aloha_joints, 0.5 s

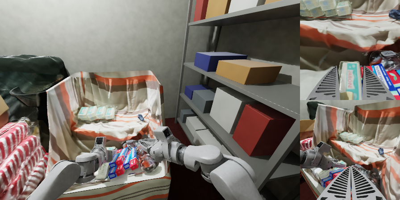R joints -59 -17 -20 -144 4 -63 23, 478 72 103, 62 66 -42, 73 -69 0, 0. L joints 59 35 8 -119 -59 45 40, 569 284 -67, 75 7 -65, 9 -100 0, 73. Base. Camera 37 27 566, 89 0 -46, 0 -100 0
[1.038, 0.613, 0.136, -2.081, -1.022, 0.785, 0.706, 0.61, -1.025, -0.290, -0.349, -2.518, 0.061, -1.094, 0.410, 0.00, 0.000, 0.000, 0.000]

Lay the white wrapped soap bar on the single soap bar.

[1.038, 0.613, 0.146, -2.066, -1.009, 0.771, 0.695, 0.60, -1.025, -0.290, -0.349, -2.518, 0.061, -1.094, 0.410, 0.00, 0.000, 0.000, 0.001]
